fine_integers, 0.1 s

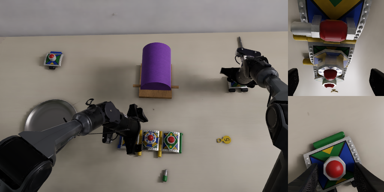R 472 -347 35, 31 -13 -94, -34 -94 2, 48. L 243 25 69, -1 -50 -87, 100 -2 0, 94. Camera 10 -1 872, 43 3 -90, 1 -100 -3
47168,-34654,3498,29768,-5213,5046,4766,24294,2469,6939,19443,19173,-5244,9436

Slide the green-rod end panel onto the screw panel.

47658,-34648,3888,29732,-5441,5321,4352,24277,2441,6943,19445,19194,-5228,9582
